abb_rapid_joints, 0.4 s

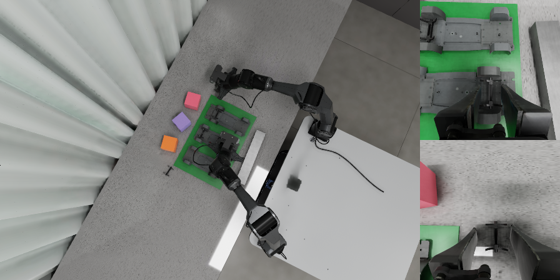R joints 8 116 -95 -1 42 5, 521 -243 13, 51 1 -86, 2 -100 0, 48. L joints -27 113 -94 -30 64 70, 357 -2 34, 0 -51 -86, -100 0 0, 29. Camera 364 188 1327, 6 -14 -99, -89 -45 1
T_ROB_R: MoveAbsJ [7.5,116.4,-94.8,-1.0,42.5,5.1], vmax, fine, tool0;
T_ROB_R: g_MoveTo 47.9;
T_ROB_L: MoveAbsJ [-27.4,112.9,-93.7,-30.3,64.0,69.6], vmax, fine, tool0;
T_ROB_L: g_MoveTo 28.7;

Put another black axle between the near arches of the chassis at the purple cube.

T_ROB_R: MoveAbsJ [7.1,116.4,-94.3,-0.5,42.5,4.9], vmax, fine, tool0;
T_ROB_L: MoveAbsJ [-27.2,113.4,-92.9,-30.4,63.1,70.4], vmax, fine, tool0;
T_ROB_L: g_MoveTo 17.6;
